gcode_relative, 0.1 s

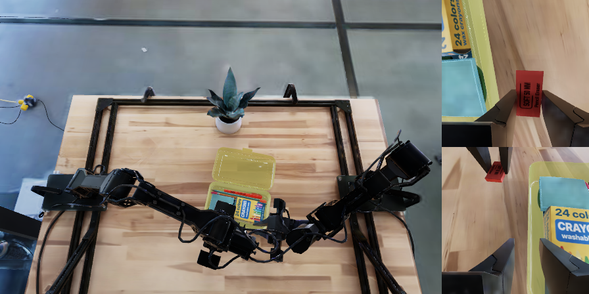R -131 -98 68, 12 83 -55, 99 -14 1, 19. L -149 24 71, 13 -5 -99, -94 31 -14, 20. Camera -301 26 1046, 42 -1 -91, 0 -100 1

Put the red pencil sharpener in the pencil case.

T1 G91 G1 X0.0 Y0.0 Z0.0 A0.0 B0.0 C0.0 S18.4
T2 G91 G1 X34.1 Y-3.6 Z0.8 A0.0 B-0.1 C2.1 S0.0
